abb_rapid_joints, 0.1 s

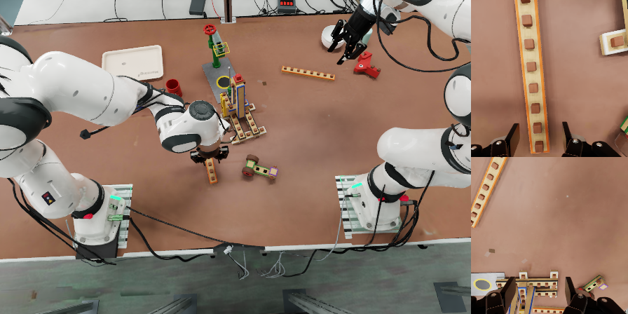R joints -28 -18 34 -131 31 106 65, 422 -375 303, -15 33 -93, -95 -30 4, 63. L joints -50 8 -21 -145 2 152 -80, 135 92 71, -1 0 -100, 12 -99 -1, 54. Camera -257 11 1030, 39 -1 -92, -5 -100 -1
T_ROB_R: MoveAbsJ [-28.2,-17.6,33.7,-131.4,31.4,106.4,64.7], vmax, fine, tool0;
T_ROB_R: g_MoveTo 63.0;
T_ROB_L: MoveAbsJ [-49.8,8.3,-21.2,-145.0,2.1,151.6,-79.5], vmax, fine, tool0;
T_ROB_L: g_MoveTo 54.4;

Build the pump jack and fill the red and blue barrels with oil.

T_ROB_R: g_MoveTo 62.3;
T_ROB_L: MoveAbsJ [-49.7,6.6,-20.9,-146.8,1.5,152.5,-81.7], vmax, fine, tool0;
T_ROB_L: g_MoveTo 54.5;
